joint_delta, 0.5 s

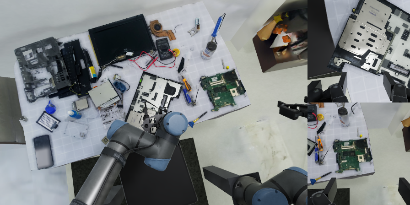R joints -73 -53 -113 -76 81 15, 371 -455 424, 49 -2 -87, -2 -100 1, 88. L joints -126 -104 -102 -64 99 -122, 402 -19 158, 11 11 -99, 99 -8 10, 56. Camera 322 30 1111, 19 -4 -98, -19 -98 0

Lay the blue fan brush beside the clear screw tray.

L430334675473434212491
